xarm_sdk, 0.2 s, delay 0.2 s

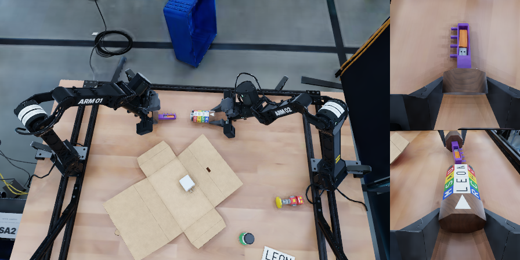R 238 -47 22, -1 88 -48, 100 0 -1, 46. L 224 184 27, 7 -46 -88, -99 -17 1, 46. Camera -224 7 992, 38 1 -92, 5 -100 1
right.set_servo_cartesian([238.4, -47.4, 21.8, -178.8, -61.3, 89.0])
right.set_gripper_position(489)
left.set_servo_cartesian([223.7, 184.4, 26.7, 179.7, -27.9, -80.2])
left.set_gripper_position(488)

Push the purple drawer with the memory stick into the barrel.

right.set_servo_cartesian([231.5, -50.0, 45.4, -150.2, -57.5, 64.1])
right.set_gripper_position(0)
left.set_servo_cartesian([209.5, 161.6, 72.4, 192.4, -33.8, -92.8])
left.set_gripper_position(2)
